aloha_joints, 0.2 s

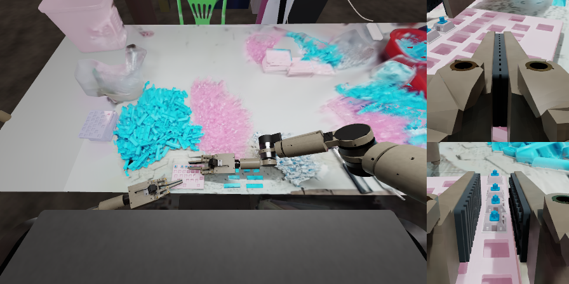R joints -36 92 145 52 -129 -37 6, 336 96 37, 3 98 -19, 100 -3 -1, 16. L joints 86 56 -30 -93 15 -19 -23, 269 148 24, 36 -91 -20, -93 -37 0, 0. Base. Head 0 66. Camera 172 2 640, 41 0 -91, 0 -100 -1
[1.503, 0.985, -0.517, -1.627, 0.263, -0.339, -0.394, 0.00, -0.620, 1.611, 2.530, 0.905, -2.251, -0.645, 0.102, 0.21, 0.000, 0.000, 0.000, 0.000, 1.149]

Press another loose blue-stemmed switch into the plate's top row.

[1.503, 0.985, -0.517, -1.627, 0.263, -0.339, -0.394, 0.00, -0.620, 1.613, 2.525, 0.895, -2.262, -0.654, 0.116, 0.11, 0.000, 0.000, 0.000, 0.000, 1.151]
